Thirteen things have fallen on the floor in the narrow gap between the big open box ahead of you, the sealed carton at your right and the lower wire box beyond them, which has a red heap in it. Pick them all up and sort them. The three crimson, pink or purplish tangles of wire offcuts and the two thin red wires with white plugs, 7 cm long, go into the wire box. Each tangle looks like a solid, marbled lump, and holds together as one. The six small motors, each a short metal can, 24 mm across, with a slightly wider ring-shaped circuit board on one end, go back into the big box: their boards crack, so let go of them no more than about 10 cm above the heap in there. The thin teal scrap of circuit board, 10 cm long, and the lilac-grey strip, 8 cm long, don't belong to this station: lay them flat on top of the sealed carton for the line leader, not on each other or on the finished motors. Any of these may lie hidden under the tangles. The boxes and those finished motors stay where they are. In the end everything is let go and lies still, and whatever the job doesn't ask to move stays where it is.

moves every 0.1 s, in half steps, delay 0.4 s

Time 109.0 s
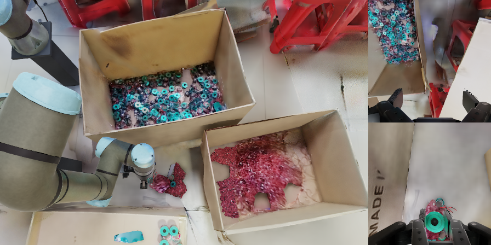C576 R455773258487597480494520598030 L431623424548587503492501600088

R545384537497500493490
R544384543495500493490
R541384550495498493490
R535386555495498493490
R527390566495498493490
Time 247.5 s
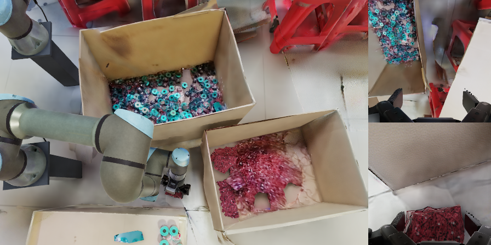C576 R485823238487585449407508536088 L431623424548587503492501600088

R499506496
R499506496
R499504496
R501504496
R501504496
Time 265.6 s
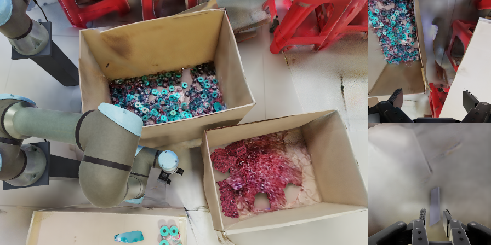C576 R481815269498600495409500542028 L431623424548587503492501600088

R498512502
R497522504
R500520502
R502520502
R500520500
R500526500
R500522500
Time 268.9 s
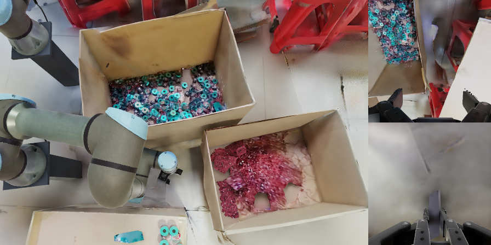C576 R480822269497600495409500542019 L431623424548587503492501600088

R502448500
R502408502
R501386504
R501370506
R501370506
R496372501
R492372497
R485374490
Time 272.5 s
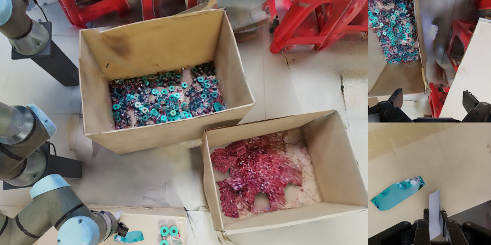C576 R436720218498600495409500542019 L431623424548587503492501600088

hold
hold
hold
R500498500500500500520
R500498500500500500520
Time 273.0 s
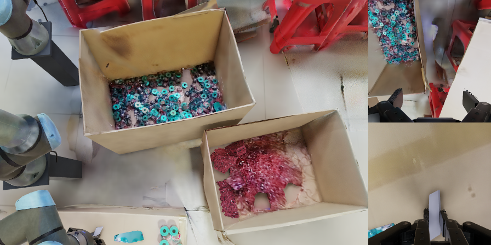C576 R422724208498600495409500542019 L431623424548587503492501600088

R500500500500500500520
R500500498500500500510
hold
hold
hold
hold
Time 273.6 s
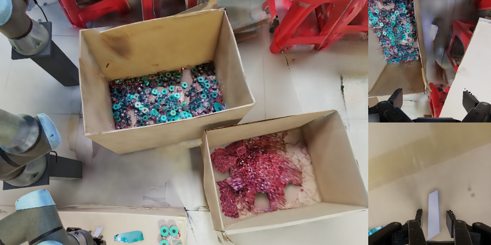C576 R422724208498600495409500542039 L431623424548587503492501600088

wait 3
R500480500
R500460500
R502418500
R500394500
R502374498
R500374500
R500420500
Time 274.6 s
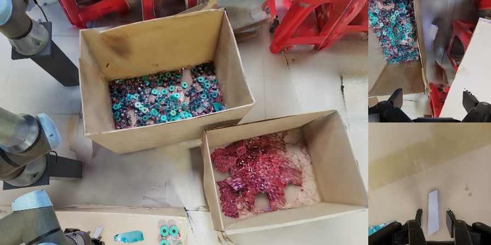C576 R422720208497600496409499542038 L431623424548587503492501600088

R500466500
hold
hold
hold
hold
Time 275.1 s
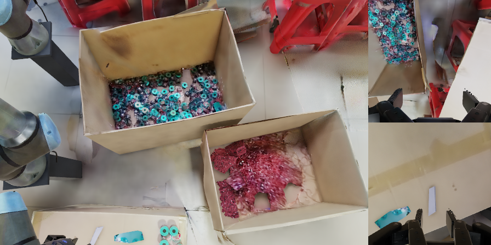C576 R422697208498600496409500542038 L431623424548587503492501600088

hold
hold
hold
hold
hold
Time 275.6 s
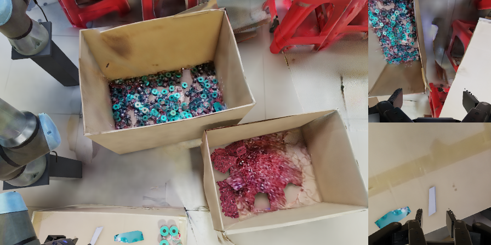C576 R422697207498600495409500542038 L431623424548587503492501600088

hold
hold
hold
hold
hold
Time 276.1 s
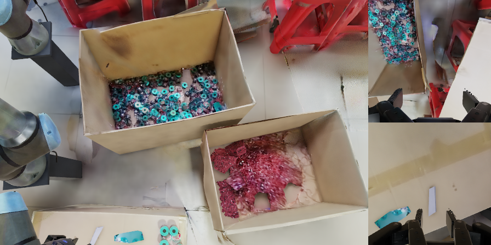C576 R422697207498600495409500542038 L431623424548587503492501600088

done
